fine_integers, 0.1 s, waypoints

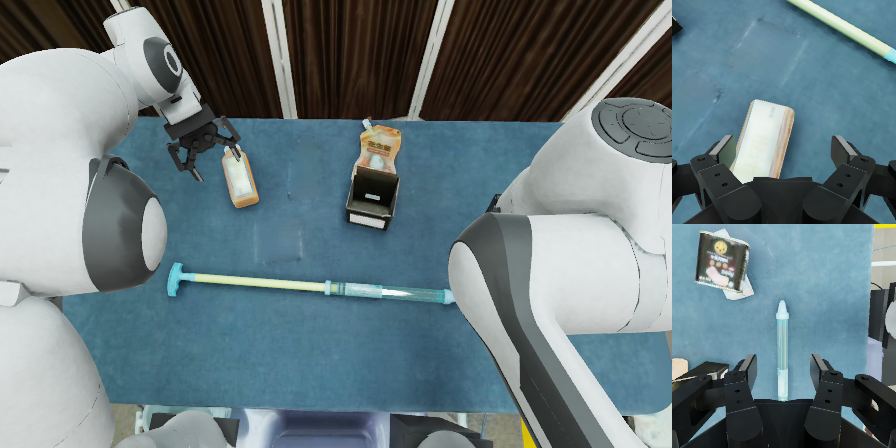R 335 -242 309, -1 -1 -100, -100 1 1, 48. L 570 269 116, -38 -31 -87, -60 80 -2, 85. Camera 154 -31 871, 37 3 -93, 7 -100 -1
33532,-24174,30948,22002,-22242,64,4828,56989,26866,11554,8323,-25236,2488,8475

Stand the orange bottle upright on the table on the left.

32891,-25100,31124,22199,-21984,282,4784,59763,27142,11499,7129,-25645,1728,8500
